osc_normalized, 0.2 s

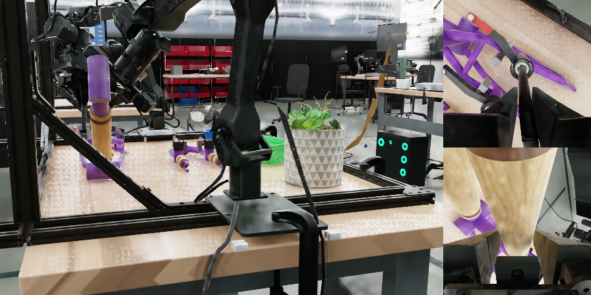R -228 -154 186, -57 38 -73, -63 36 69, 34. L -261 85 171, -2 -34 -94, -50 82 -29, 11. Camera -283 -1223 269, 30 94 -17, 95 -30 0

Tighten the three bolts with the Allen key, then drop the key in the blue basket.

[0.000, 0.000, 0.000, 0.000, 0.000, 0.000, 1.00, 0.002, 0.042, 0.094, 0.007, 0.085, 0.195, 1.00]
